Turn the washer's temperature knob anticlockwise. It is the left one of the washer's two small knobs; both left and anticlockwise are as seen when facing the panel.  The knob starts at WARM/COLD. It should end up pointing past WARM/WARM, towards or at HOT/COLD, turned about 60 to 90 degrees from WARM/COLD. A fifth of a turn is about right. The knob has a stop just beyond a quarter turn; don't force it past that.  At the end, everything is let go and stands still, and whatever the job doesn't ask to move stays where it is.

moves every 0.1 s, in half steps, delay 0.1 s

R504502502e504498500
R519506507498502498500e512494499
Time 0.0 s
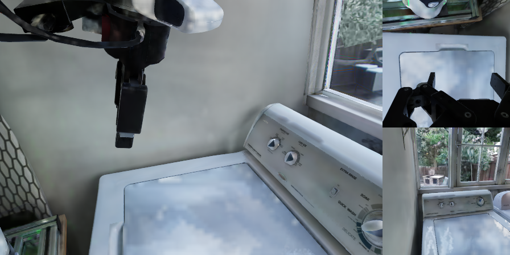C524 R468539337469593521480472594088e373461302

R539512513498506494500e528488500
R566520525495510492500e548480503
R591530536493514490500e571472505
R612538546491518489500e593466509
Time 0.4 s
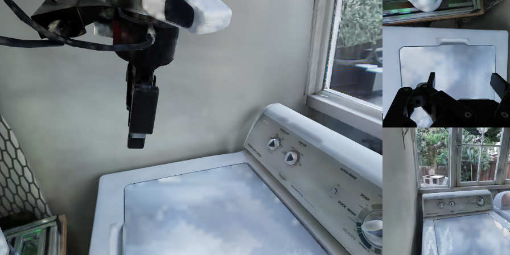C524 R474541339473594520481474595088e376460302

R632544557491522487500e612464518
R649550566489526485500e628464527
R662558575489528481500e639466540
R670566584488528479500e648472556
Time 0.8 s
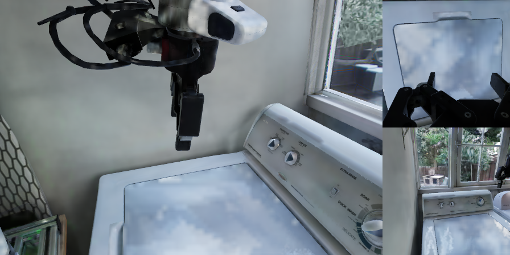C524 R492548348484597520489478597088e389456304

R673574594486528475500e651480571
R672580604488528473500e653490587
R671586614488528469500e648500602
R663588621490526467500e641512616
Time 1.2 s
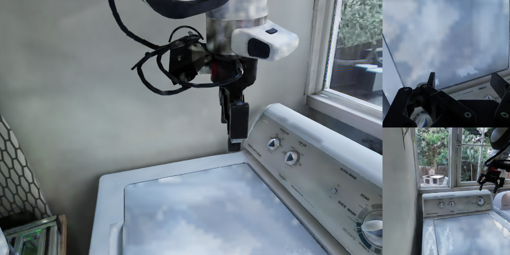C524 R515558364501598518499482598088e408453313

R653588627491524465500e631526627
R642586636495520462500e618536634
R625584643499518460500e604548637
R611580648503514460500e588558642
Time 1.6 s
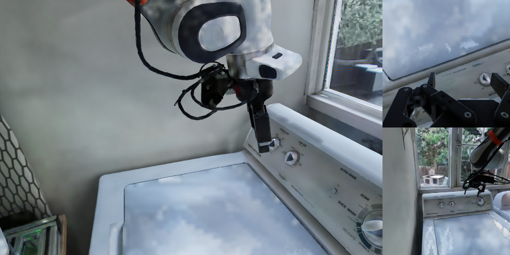C524 R533569381519597515506484598088e424454327

R595574650505510458500e571566645
R579566647507506459500e554570640
R562558638509504461500e541574631
R547550629510502465500e529574618
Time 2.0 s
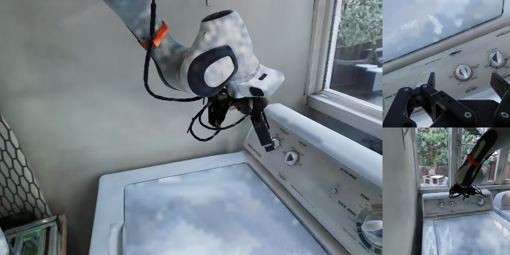C524 R544581404539590518507478597088e435462346

R536542618512500469500e520570605
R528534604512498473500e513566591
R520526587510496477500e507558576
R517518567509498481500e502548560
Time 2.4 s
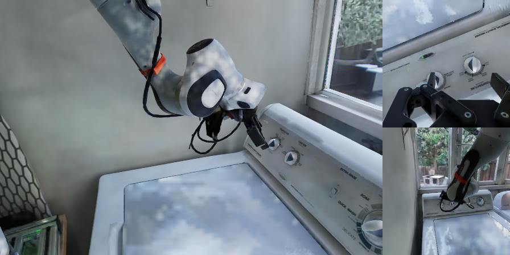C524 R547589425553581524501471596088e438472362

R517508545507500485500e501534542
R518500525503500490500e502522524
R521496509502502494500
R520492503
